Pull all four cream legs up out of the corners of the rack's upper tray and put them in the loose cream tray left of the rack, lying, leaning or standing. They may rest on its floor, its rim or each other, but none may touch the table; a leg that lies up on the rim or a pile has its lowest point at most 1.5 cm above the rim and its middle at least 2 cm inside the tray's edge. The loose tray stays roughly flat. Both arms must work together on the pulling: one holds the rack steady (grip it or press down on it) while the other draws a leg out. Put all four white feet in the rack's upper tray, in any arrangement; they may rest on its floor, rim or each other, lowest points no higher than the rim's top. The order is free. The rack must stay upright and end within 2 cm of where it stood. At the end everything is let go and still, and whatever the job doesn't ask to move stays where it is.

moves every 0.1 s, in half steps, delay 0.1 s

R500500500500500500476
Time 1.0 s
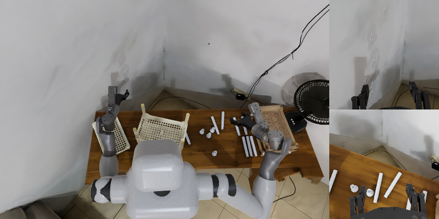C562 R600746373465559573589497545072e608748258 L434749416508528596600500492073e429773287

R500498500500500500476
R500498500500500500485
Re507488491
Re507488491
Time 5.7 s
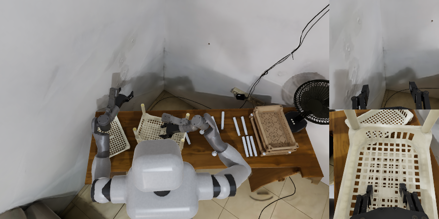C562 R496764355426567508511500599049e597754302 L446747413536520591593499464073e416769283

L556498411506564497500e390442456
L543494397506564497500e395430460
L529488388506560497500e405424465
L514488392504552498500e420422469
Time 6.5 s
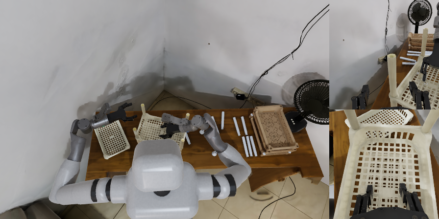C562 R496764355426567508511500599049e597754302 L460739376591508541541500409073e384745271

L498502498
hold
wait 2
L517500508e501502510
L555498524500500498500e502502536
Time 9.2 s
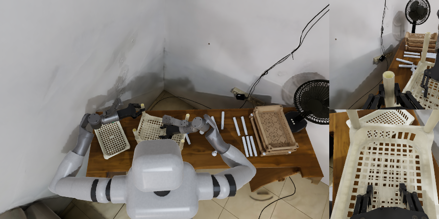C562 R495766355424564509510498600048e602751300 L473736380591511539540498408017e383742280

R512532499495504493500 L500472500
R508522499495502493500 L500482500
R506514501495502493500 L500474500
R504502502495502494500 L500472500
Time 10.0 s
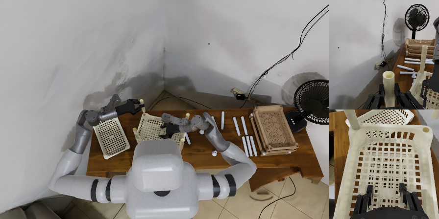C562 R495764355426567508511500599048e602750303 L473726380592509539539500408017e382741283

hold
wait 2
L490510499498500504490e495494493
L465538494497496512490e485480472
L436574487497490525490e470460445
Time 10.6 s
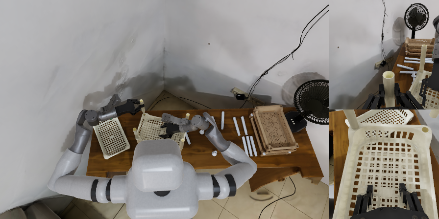C562 R496764356426567508511500599048e603749304 L472727380591511540540501408017e381739281

L420602471494492535490e462436432
L418614453491498543490e462414436
L427614440490506550490e466400452
L446606432490516550490e473396473
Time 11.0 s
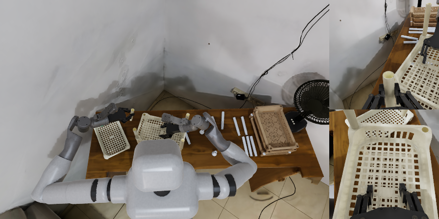C562 R496764356426567508511500599048e603749304 L456746373584535542542509410017e374726270

L464590434491520541490e483404492
L477568442491520531490e490424503
L489544459492514521490e495454509
L498520482495506509490e499482506
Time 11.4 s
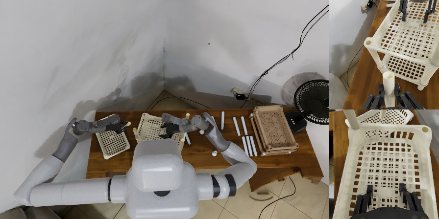C562 R496764356426567508511500599048e603749304 L449761362576558530527513405017e371709268

L501508494
hold
hold
hold
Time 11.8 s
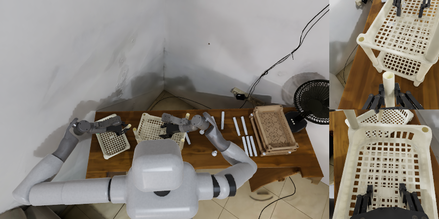C562 R496764356426567508511500599048e603749304 L450763360575560528525512404017e371707269

L488514497499500506490e500492502
L459548493495502523490e500464514
L426590482487508542490e502430534
L406614472482516554490e509404563
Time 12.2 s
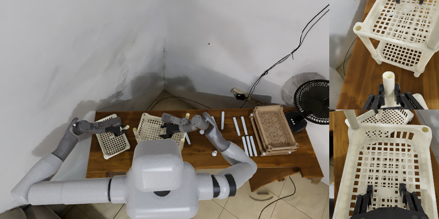C562 R496764356426567508511500599048e603749304 L444769360568569525522513403017e371703271

L404618467481524561490e520404586
L421612465481532559490e530424605
L448598470483538548490e539448610
L475578475486536534490e537472596
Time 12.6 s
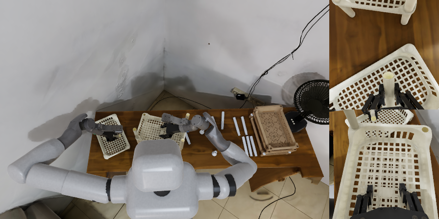C562 R496764356426567508511500599048e603749304 L427791354537593506499507400017e375686287

L490550481490524519490e527490563
L497522490497510506490e511498525
L498508498
hold
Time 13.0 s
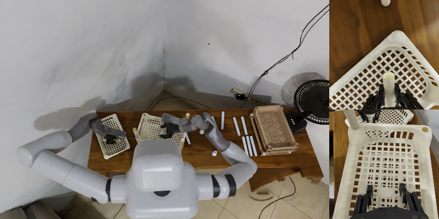C562 R496764356426567508511500599048e603749304 L424799351526596497485501401017e379683298

hold
hold
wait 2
L500498500500500500540
L500496500500500500540
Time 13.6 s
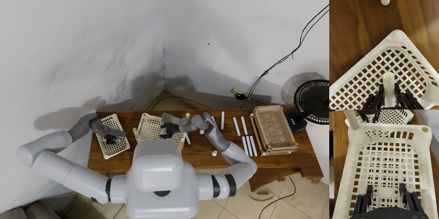C562 R496764356426567508511500599048e603749304 L424800351526596497485501401020e379683298

L504468500497500490533
L508440499496498480513e469534439
L515432504499496470500e464546430
L527434503500496462500
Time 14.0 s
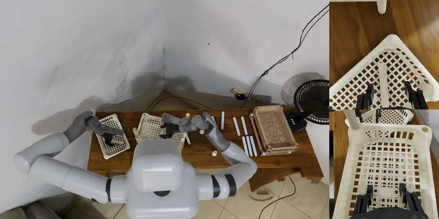C562 R496764356426567508511500599048e603749304 L425792350535594493484499401055e376686293

L528440501498498464500
L528442501498498464500
L528444499496498464500
L528444499496496464500
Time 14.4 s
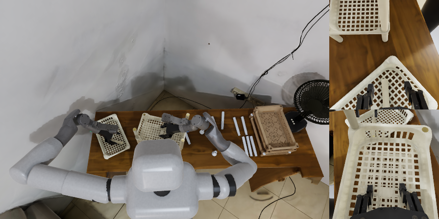C562 R496764356426567508511500599048e603749304 L432780349559581491485500401055e373691285

L528446497496496464500
L528448495496498462500
L526448495496498462500
L526448495494498464500
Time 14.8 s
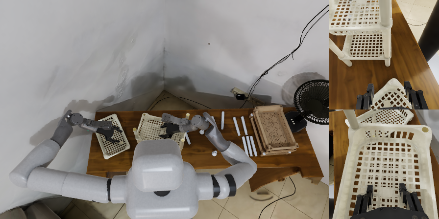C562 R496764356426567508511500599048e603749304 L438768348578561490487501401055e372694283

L527448493494498464500e500498504
L527450493496500466500
L529448493496500466500
L537444492494500464500
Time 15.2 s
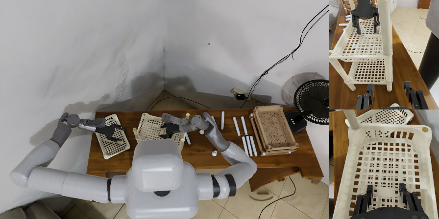C562 R496764356426567508511500599048e603749304 L445757347592538489488501401055e372694283

L557440489494500466500
L575438485495500470500
L577444485498502478500
L569452486498502484500
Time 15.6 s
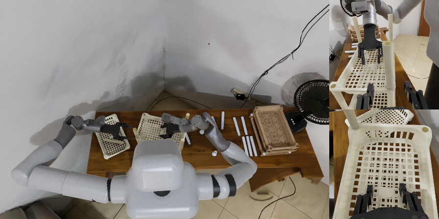C562 R496764356426567508511500599048e603749304 L456745345598516489489500401055e373695285

L549466490499502488500
L533476492499502492500
L518488496
L508494497
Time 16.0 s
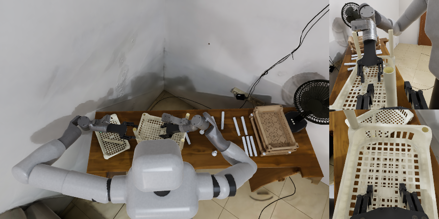C562 R496764356426567508511500599048e603749304 L465739344599509488488500401055e373694286

L502496498
L502496498
hold
hold
